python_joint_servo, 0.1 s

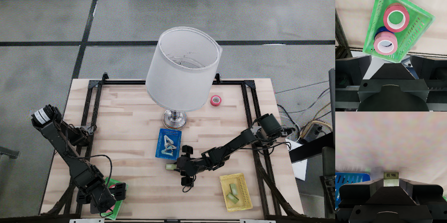R joints 24 114 52 15 19 19, -130 -22 20, 4 72 -69, -100 5 0, 25. L joints -51 92 65 -47 11 31, -286 277 114, -33 -3 -94, 10 -99 -1, 78. Camera -311 9 1052, 42 1 -91, 1 -100 -1
right.servo_j([0.416, 1.995, 0.900, 0.258, 0.333, 0.332])
right.gripper.move(0.025)
left.servo_j([-0.895, 1.609, 1.129, -0.819, 0.199, 0.544])
left.gripper.move(0.078)

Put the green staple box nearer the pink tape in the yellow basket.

right.servo_j([0.417, 2.010, 0.902, 0.268, 0.334, 0.333])
right.gripper.move(0.000)
left.gripper.move(0.079)
